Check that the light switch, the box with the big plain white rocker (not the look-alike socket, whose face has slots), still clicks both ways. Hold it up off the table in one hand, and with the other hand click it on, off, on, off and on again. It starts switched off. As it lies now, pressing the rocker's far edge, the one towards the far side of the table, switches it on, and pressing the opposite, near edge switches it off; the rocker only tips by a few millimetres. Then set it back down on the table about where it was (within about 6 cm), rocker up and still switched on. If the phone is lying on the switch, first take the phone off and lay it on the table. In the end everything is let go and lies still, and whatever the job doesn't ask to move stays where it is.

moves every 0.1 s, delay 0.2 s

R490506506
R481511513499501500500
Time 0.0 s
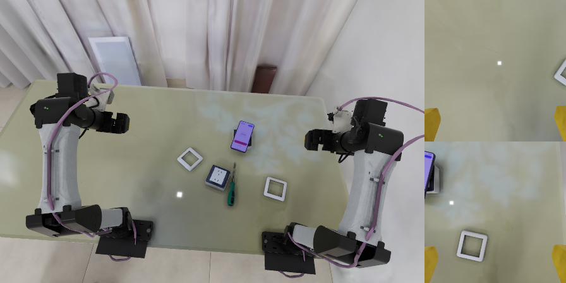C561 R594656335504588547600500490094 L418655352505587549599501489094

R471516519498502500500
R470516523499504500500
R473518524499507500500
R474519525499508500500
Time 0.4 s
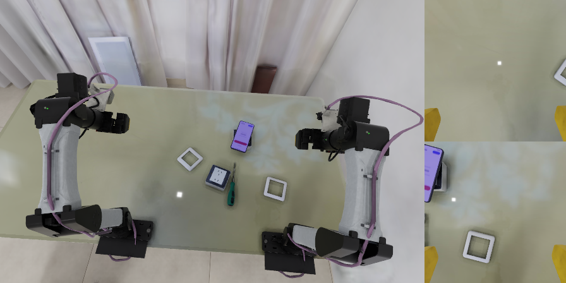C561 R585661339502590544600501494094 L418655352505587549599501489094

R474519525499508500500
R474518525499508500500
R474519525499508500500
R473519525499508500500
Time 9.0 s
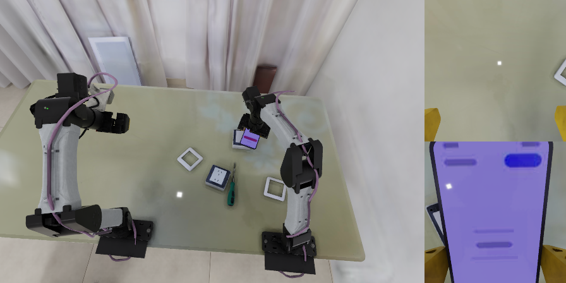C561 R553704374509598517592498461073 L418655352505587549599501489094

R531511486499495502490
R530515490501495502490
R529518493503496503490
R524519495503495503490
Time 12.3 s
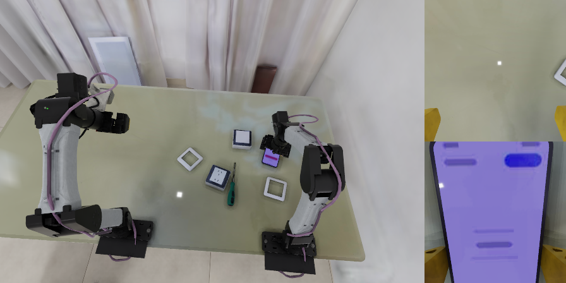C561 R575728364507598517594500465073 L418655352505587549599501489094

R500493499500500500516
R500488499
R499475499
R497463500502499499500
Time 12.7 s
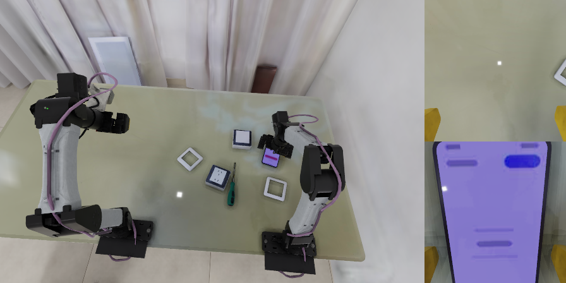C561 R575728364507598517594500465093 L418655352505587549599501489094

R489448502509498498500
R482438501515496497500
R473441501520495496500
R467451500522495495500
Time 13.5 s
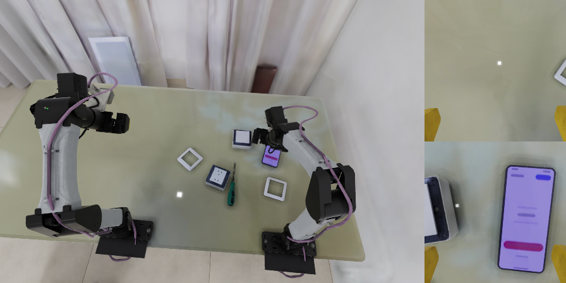C561 R563707364508591540597502476093 L418655352505587549599501489094

R468484516530499497500
R469485518532499497500
R472487519533499498500
R474488520534499499500
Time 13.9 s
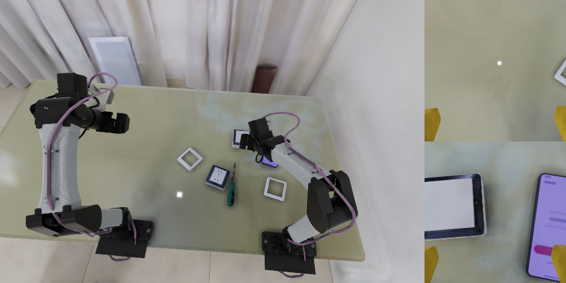C561 R549708364509580559599500485093 L418655352505587549599501489094

R479489522534498499500
R481490523534498499500
R487489521527499500500
R490492519520500500500
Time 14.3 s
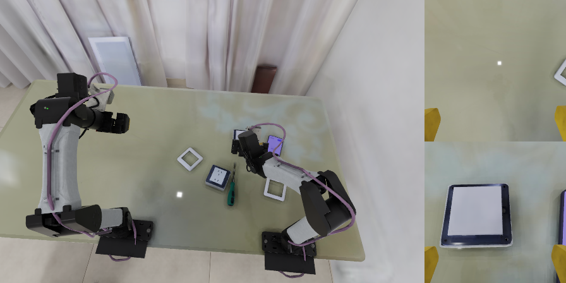C561 R543712366508562578600500490094 L418655352505587549599501489094

R492490517516501501500
R493494515513501501500
R494501509509501501500
R495502506507501501500
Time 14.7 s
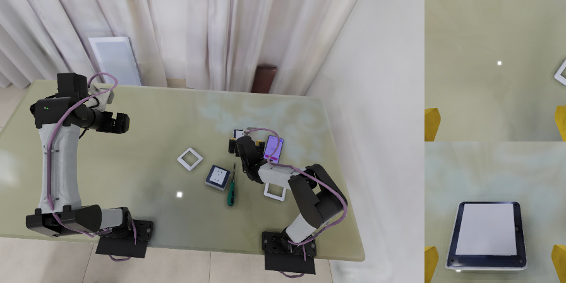C561 R541712370507552585600500492094 L418655352505587549599501489094

R496499505507501501500
R497500504506501500500
R498502504505501500500
R498505504504501500500
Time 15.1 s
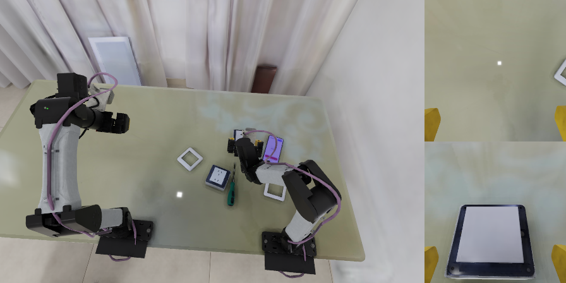C561 R540714372507548587600501492094 L418655352505587549599501489094

R498503503503501500500
R499500502503501500500
R499498501503501501500
R499497501503501501500
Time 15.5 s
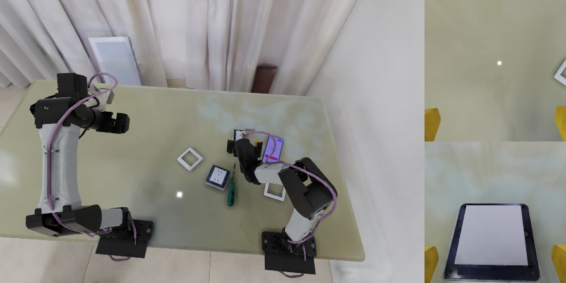C561 R540716372507548587600500492094 L418655352505587549599501489094

R499498501503501500500
R500498501
hold
hold
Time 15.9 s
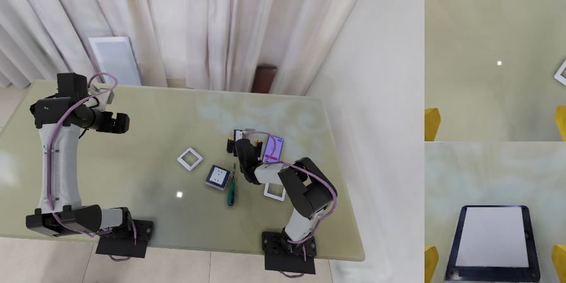C561 R540716373506547588600501492094 L418655352505587549599501489094

hold
hold
hold
R498501499
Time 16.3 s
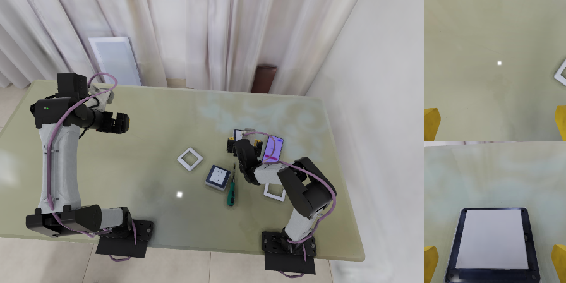C561 R540715373507545589600501492094 L418655352505587549599501489094

R495501498
R495501498
R497500499
hold
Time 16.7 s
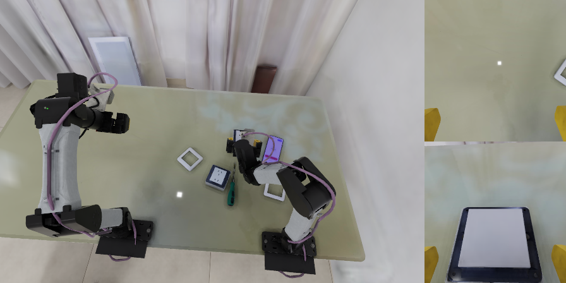C561 R538716372507545589600500492094 L418655352505587549599501489094

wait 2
R502501503499501502500
R504501505499502502500
R504502505498502502500
R502501505499502502500
R502499505499502503500
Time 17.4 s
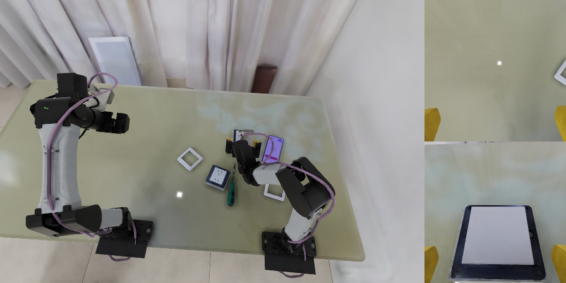C561 R538716372507546589600500492094 L418655352505587549599501489094

R501498505
R502498505
R501497504
R501498503
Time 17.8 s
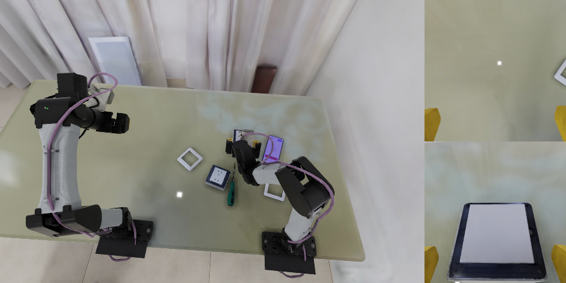C561 R539716372508546588600501491094 L418655352505587549599501489094

hold
hold
hold
R498499501
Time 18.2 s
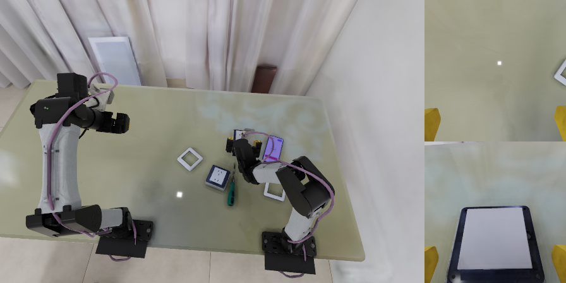C561 R539716373509546588599502489094 L418655352505587549599501489094

R498499501
R499499501
hold
hold
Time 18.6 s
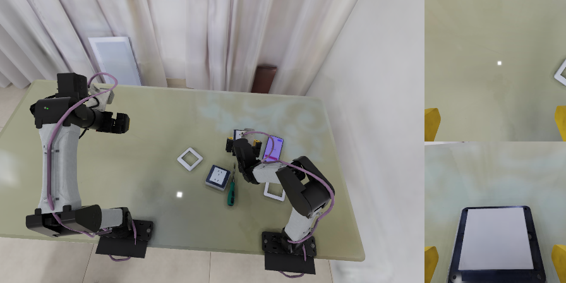C561 R539716373508547588599502490094 L418655352505587549599501489094

hold
R500506499499499498500 L508503500501503499460
R501513498497499497500 L516507500502506498460
R502519497496500497500 L527512500504511497460
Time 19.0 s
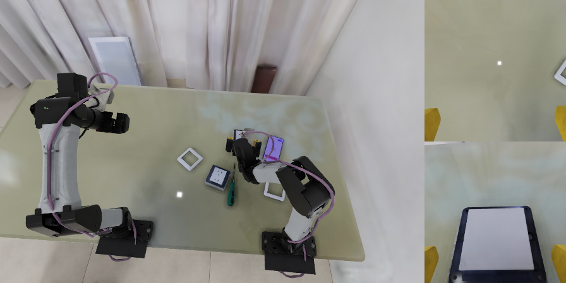C561 R539716373508547588599502490094 L418655352505587549599501489077

R502523496495500496500 L536512500506515496460
R502521496496500496500 L540511502509517495460
R502517497496500497500 L540509504510518495473
R501510498498500498460 L540509506510518495490
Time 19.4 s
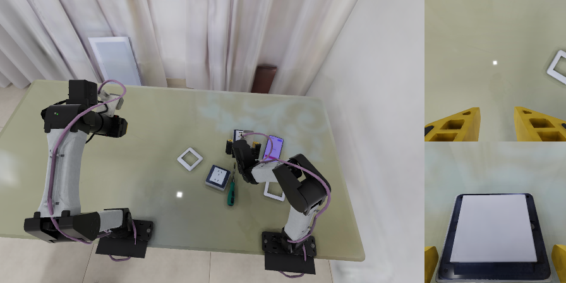C561 R539721373509550586600499490094 L425661351511587548598499480019

R501505499499500499460 L540508507510519494500
R501503499500500499460 L540508507510519494500
R501503499500500499460 L539508506510519494500
R501494499500500499460 L539507506511519494500
